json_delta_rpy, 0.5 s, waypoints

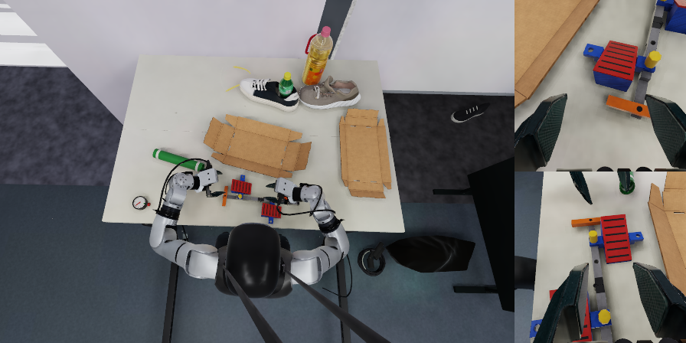R 246 -35 106, 13 87 -48, 99 -15 -1, 38. L 281 140 66, 23 -73 -64, -97 -26 -6, 71. Camera 14 4 1000, 33 0 -95, 6 -100 2

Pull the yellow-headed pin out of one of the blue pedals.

{"right": {"position": {"x": -6.1, "y": 58.1, "z": -7.0}, "rotation": {"roll": 0.6, "pitch": 0.2, "yaw": 7.1}, "grip": 0.39}, "left": {"position": {"x": 3.5, "y": -18.9, "z": 2.1}, "rotation": {"roll": 2.4, "pitch": 2.7, "yaw": -10.5}, "grip": 0.80}}
